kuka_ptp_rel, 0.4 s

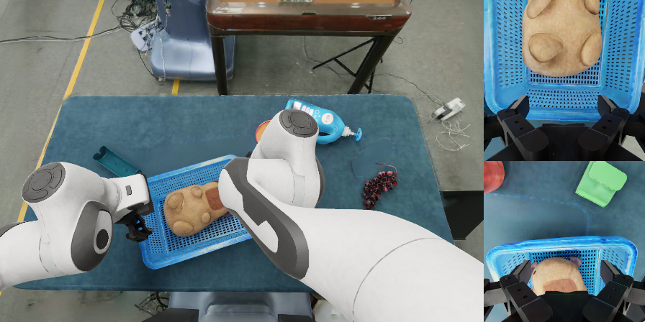R joints -3 5 24 -135 17 139 35, 464 -37 162, -7 22 -97, -96 -29 0, 85. L joints 1 -19 1 -161 -11 144 32, 373 247 163, 4 -11 -99, -92 -39 1, 85. Camera 253 -31 859, 38 3 -92, 5 -100 -2

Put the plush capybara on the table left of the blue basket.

R: PTP_REL {A1 0.47, A2 2.36, A3 0.65, A4 2.63, A5 -0.28, A6 -0.73, A7 -1.28}
L: PTP_REL {A1 0.00, A2 -0.18, A3 -0.16, A4 -0.09, A5 0.32, A6 0.09, A7 -0.71}
